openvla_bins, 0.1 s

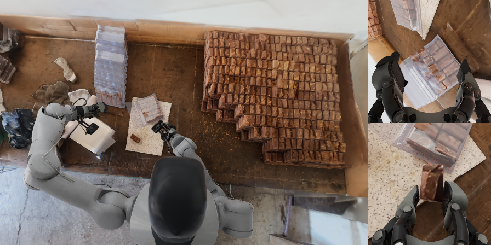R -116 30 1254, -50 -41 76, 70 -71 7, 37. L -443 -60 1199, 65 -9 76, -67 42 62, 86. Camera 1290, 0 -23 -97

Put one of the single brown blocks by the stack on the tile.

122 130 128 127 127 126 0 128 128 128 128 128 128 183
